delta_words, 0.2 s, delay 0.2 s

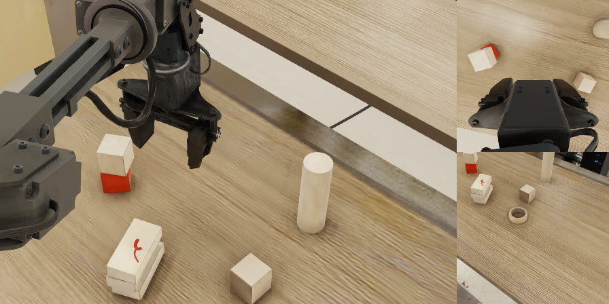R -54 459 478, -1 100 1, 89 1 -46, 50. Camera 576, 0 70 71, 100 0 0

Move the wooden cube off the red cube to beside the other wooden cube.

R left 67 down 24 away 55 ccw 14 open 1
